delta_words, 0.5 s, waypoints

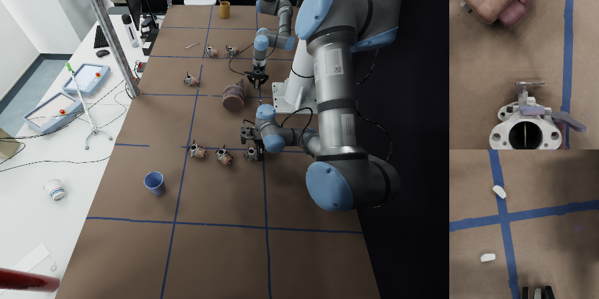R 194 1005 1176, 0 100 0, -98 0 19, 21. L 162 996 653, 0 100 1, 3 -1 100, 88. Camera 1017, -1 83 56, 100 1 0

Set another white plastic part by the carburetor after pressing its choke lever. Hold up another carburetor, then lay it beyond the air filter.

R up 5 tipaway 0 close 1 L open 1
